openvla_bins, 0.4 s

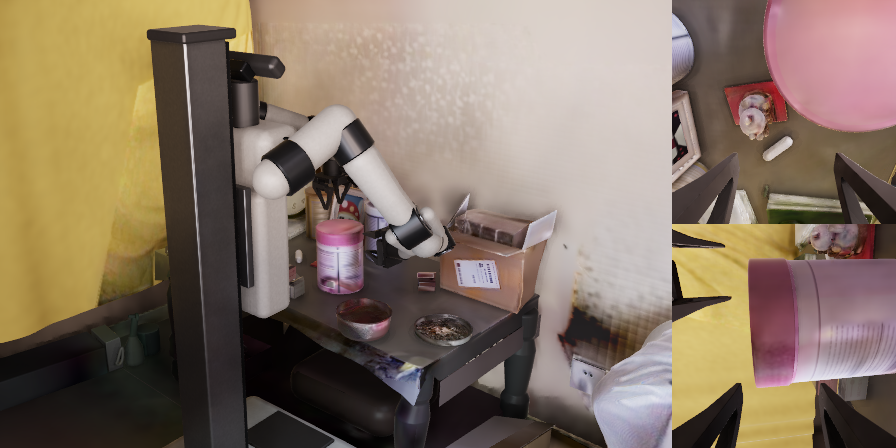R 87 50 2029, -70 -12 71, 10 96 26, 48. L -9 -61 2162, 1 93 35, -63 28 -73, 61. Camera 905, 0 -94 -34

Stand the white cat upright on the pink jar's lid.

128 128 128 128 128 128 135 123 143 170 128 116 122 176
